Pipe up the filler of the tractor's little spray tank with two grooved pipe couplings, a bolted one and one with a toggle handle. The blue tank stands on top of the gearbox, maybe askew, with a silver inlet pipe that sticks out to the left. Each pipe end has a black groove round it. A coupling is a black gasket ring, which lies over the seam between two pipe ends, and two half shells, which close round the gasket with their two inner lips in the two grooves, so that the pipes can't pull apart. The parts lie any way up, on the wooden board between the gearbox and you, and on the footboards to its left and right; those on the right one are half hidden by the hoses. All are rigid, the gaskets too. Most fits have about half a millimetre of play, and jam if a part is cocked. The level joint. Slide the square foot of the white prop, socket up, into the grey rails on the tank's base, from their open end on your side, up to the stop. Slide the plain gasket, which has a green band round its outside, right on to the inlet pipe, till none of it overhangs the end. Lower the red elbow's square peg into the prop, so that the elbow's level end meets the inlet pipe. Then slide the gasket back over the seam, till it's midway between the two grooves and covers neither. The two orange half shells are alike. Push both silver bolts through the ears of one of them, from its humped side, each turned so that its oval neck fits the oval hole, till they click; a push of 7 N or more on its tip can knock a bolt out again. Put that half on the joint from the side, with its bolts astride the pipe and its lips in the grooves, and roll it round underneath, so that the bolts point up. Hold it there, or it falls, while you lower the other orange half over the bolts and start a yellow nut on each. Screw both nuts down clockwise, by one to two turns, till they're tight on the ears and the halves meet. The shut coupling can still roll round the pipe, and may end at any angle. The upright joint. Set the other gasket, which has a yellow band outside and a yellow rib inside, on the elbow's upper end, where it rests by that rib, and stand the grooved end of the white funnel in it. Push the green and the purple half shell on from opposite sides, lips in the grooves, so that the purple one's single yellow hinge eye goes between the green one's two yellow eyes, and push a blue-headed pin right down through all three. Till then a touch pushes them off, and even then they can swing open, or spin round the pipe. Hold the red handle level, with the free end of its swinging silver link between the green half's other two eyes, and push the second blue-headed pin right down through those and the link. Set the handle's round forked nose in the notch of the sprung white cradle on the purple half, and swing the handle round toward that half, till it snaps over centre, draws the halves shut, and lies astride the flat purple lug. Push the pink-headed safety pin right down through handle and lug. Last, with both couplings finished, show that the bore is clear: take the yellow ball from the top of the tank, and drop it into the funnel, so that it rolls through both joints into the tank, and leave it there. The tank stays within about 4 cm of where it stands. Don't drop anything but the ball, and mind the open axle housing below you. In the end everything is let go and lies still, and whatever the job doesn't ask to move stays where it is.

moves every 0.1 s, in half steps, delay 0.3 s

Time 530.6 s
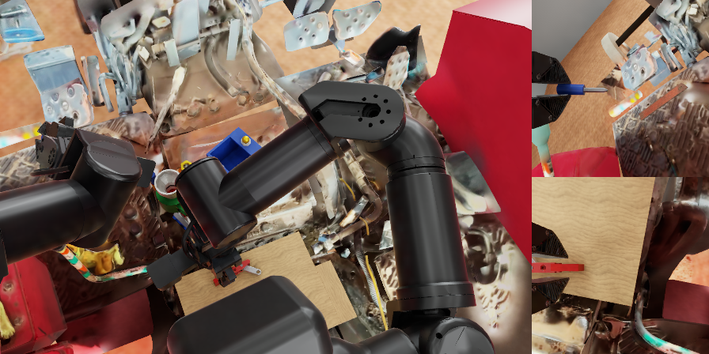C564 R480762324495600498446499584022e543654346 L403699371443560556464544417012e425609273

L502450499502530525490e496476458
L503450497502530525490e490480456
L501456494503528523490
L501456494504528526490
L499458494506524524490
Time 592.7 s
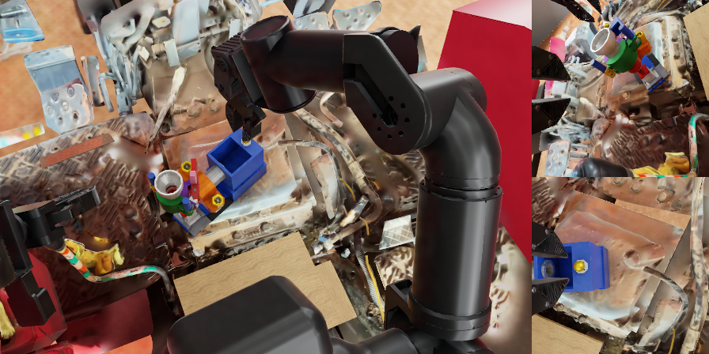C564 R492722385495600500568504426024e549617331 L430699341527571565407537499021e420597236

R497502503
R496502499
hold
hold
R500512502
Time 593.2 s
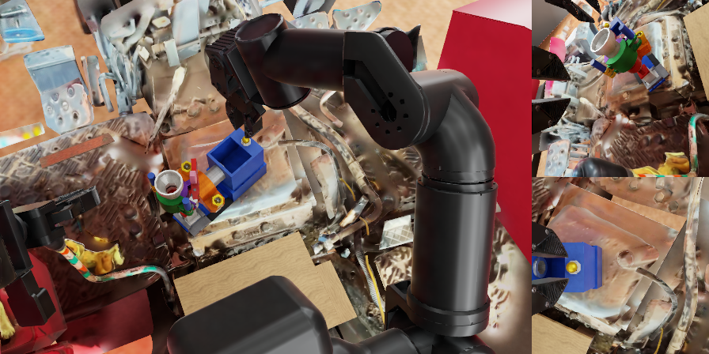C564 R493722387500600500571500429024e549620333 L430699341527571565407537499021e420597236

R501524502
R502530500
R502528500
R502522499e513518513
R500518498e515520514
R496516493
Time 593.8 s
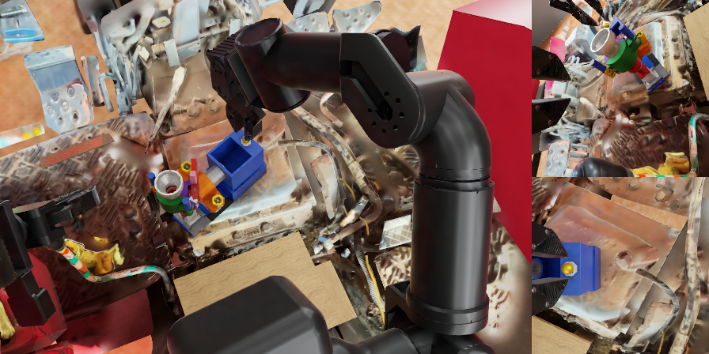C564 R493727388499600500571501429024e549622335 L430699341527571565407537499021e420597236

R498516493
R500514498
R500512498
R500512498
R502512500e512514509
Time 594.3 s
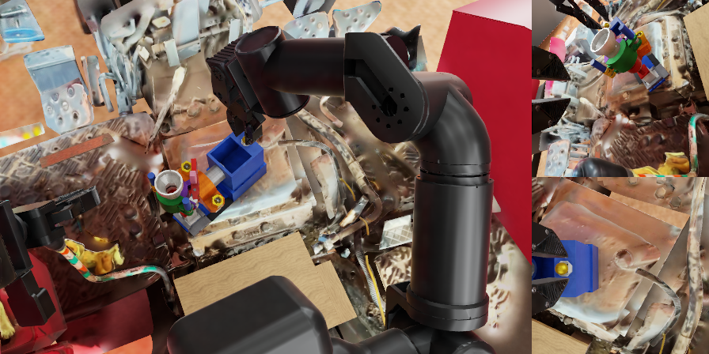C564 R493730388500600500571500429024e550625337 L430699341527571565407537499021e420597236

R502508499500500500477e512512509
R498504493498500501477
R497502497500498500485
R497502497500498500486
R497502497500500500486
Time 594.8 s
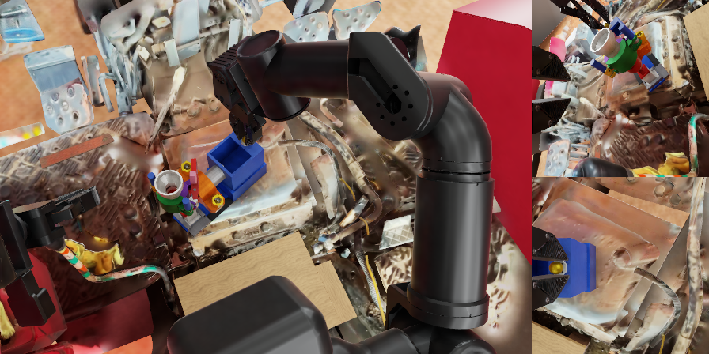C564 R493732388500600500570500429015e551627338 L430699341527571565407537499021e420597236

R497502497500500500486
R497502497
R497502497
R497502497
R497502497
R497502497
R497502497
R497502497
R497502497
R497484497
R497468497
R495446495500492502490
R494436492500486502490
